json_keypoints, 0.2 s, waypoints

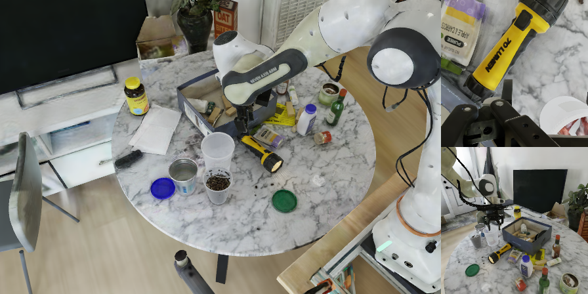R 541 99 195, -19 -15 -97, -60 80 -1, 66. Camera -15 657 1091, 48 -38 -79, -62 -79 0
{"arm": {"points": [564.7, 117.3, 311.5, 567.0, 64.6, 195.5, 515.7, 133.8, 195.0]}}

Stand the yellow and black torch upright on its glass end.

{"arm": {"points": [573.1, 94.6, 283.6, 551.0, 38.5, 171.3, 516.8, 117.3, 171.6]}}
